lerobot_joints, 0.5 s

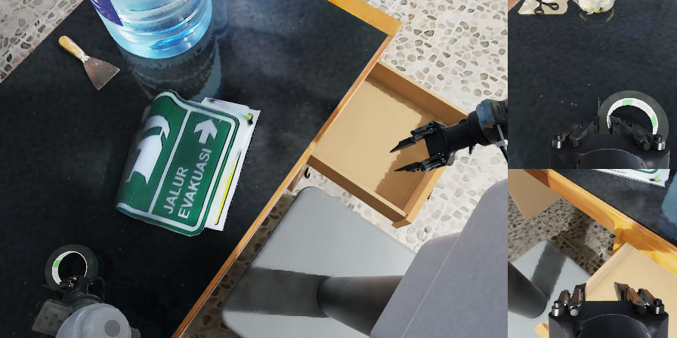R joints 29 -42 -125 126 18 -5 -17, 133 -276 436, 41 40 -82, 70 -72 0, 44. L joints 33 -34 25 -95 -92 20 -50, 544 346 446, 62 17 -77, 25 -97 0, 16. Camera 243 110 1247, 16 -22 -96, -81 -58 0
{"right_j1.pos": 29.5, "right_j2.pos": -42.5, "right_j3.pos": -125.1, "right_j4.pos": 125.8, "right_j5.pos": 18.2, "right_j6.pos": -5.1, "right_j7.pos": -17.2, "right_grip.pos": 49, "left_j1.pos": 32.7, "left_j2.pos": -34.0, "left_j3.pos": 24.9, "left_j4.pos": -95.0, "left_j5.pos": -92.1, "left_j6.pos": 19.5, "left_j7.pos": -49.7, "left_grip.pos": 17}

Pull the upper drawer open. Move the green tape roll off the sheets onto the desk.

{"right_j1.pos": 43.2, "right_j2.pos": -7.8, "right_j3.pos": -120.2, "right_j4.pos": 123.3, "right_j5.pos": 17.9, "right_j6.pos": -13.3, "right_j7.pos": -29.3, "right_grip.pos": 50, "left_j1.pos": 33.7, "left_j2.pos": -35.1, "left_j3.pos": 25.7, "left_j4.pos": -89.9, "left_j5.pos": -89.7, "left_j6.pos": 18.0, "left_j7.pos": -45.2, "left_grip.pos": 0}
